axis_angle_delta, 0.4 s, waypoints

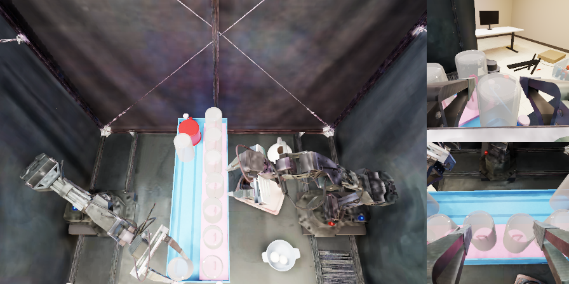R -2 -43 532, -2 82 -58, 100 3 1, 63. L -220 107 396, -52 -84 -15, -85 52 0, 62. Camera -208 -7 1213, 43 2 -90, 1 -100 -1

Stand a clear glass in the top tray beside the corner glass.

right position: 0.0 0.0 0.0; rotation: -0.77 -0.37 0.52 0.1; gripper: 6.3
left position: 5.6 8.2 1.0; rotation: -0.74 0.58 0.34 1.7; gripper: 6.3
